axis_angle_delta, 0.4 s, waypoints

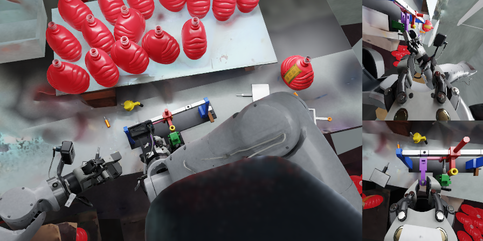R 400 66 143, 66 8 -74, 12 -99 0, 17. L 349 166 261, 32 -88 -35, 29 -26 92, 36. Camera 163 35 1042, 31 -8 -95, -26 -97 0

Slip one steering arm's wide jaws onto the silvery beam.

right position: 0.2 0.0 0.1; rotation: 0.40 -0.65 -0.65 0.2; gripper: 0.0
left position: 0.0 0.0 0.0; rotation: 0.42 -0.89 0.17 0.1; gripper: 3.7
